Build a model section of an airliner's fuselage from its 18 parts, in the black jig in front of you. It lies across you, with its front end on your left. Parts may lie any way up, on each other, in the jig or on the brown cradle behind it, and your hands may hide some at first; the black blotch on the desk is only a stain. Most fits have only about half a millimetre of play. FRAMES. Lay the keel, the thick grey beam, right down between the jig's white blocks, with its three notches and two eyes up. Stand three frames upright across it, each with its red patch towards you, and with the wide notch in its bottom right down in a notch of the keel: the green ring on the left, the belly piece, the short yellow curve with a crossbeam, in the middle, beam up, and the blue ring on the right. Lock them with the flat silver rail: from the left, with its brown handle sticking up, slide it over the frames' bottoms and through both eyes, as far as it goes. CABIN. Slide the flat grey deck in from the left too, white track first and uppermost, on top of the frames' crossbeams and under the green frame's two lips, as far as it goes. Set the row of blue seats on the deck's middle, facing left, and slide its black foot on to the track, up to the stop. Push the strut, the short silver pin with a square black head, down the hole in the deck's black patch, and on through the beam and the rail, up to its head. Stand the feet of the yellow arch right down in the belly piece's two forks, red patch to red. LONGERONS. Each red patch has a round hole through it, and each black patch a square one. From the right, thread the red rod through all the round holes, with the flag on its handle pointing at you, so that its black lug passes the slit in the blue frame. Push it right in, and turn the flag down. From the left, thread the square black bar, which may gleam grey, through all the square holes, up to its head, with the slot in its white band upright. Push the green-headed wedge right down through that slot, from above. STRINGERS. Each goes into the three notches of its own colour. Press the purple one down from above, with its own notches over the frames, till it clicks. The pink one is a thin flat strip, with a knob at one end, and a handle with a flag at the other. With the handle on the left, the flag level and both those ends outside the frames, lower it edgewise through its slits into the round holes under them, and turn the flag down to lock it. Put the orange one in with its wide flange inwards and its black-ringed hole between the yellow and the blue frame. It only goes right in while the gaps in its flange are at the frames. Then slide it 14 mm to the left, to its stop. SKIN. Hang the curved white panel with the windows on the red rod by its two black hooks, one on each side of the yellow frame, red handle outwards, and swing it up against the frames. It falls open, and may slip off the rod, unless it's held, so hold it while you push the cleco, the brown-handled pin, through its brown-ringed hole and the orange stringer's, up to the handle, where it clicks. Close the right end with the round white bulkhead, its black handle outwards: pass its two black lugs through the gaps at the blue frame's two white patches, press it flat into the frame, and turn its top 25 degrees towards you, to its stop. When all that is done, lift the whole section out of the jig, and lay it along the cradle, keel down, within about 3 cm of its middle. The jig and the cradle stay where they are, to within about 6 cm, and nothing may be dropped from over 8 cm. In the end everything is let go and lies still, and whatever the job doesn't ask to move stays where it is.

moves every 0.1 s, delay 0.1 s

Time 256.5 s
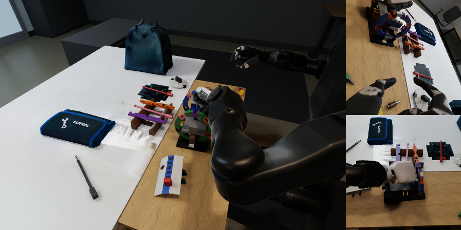C539 R564600455423548458437434540030e675608463 L519619395453587513525499597022e524572301

R516524514501497483500 L503458498508500495500
R518527517502497480500 L506468493511500490500
R519528517502497479500 L507475491513499488500
R520528517502497479500 L506482487514497486500
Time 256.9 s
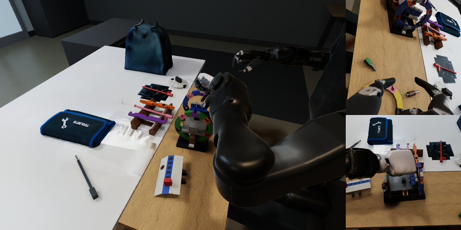C539 R571609460439565455421451536030e679599469 L522605395464590526524482595022e524569295

R520529517501496480500 L507486485514497485500
R520529517501496480500 L504487483514495485500
R520529517501496479500 L503487482513494486500
R519527516501496479500 L501488480514494486500
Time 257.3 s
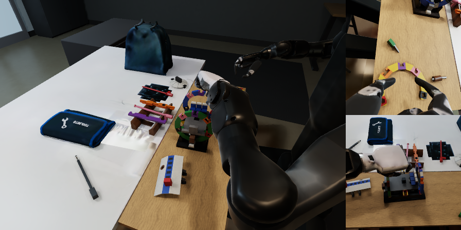C539 R579621466462579453408475531030e679589476 L525599390481589542514460591022e528572284

R518526516501496480500 L501488479514494486500
R513525512501497484500 L498491477513492487500
R509525508501498487500 L497492476513491487500
R503524499501499492500 L497494474513490487500e525516468
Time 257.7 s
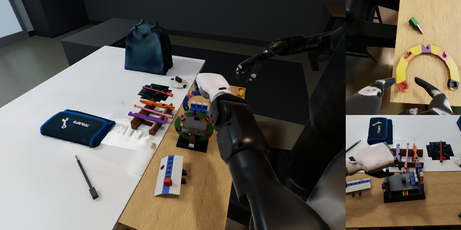C539 R585631470484586452404497526030e677584480 L525593383492581558498441581022e535576272

R498521493501499497500 L495495472513489487500e527516469
R496512493 L495498470513488487500
R497505495 L494500468512487488500
R497500499 L494503466511487489500
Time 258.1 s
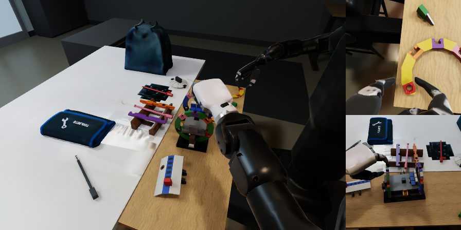C539 R586637468488587453403500525030e675586480 L523590373495569572477429567022e545580262

R498500500 L493504464511486489500
L493508461511485489500
L493510460510484490500
L494513459508484491500
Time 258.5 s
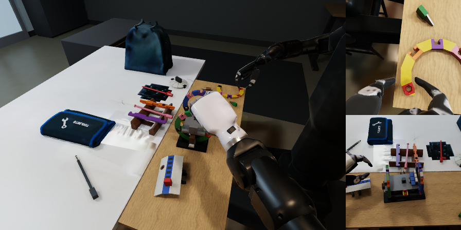C539 R585637468488587453403500525030e675586480 L520589360488557581456424547022e556582252

L495514459507484491500
L498512470504489493500e529506485
L499513471504489495500e529506486
L498512466506486495500
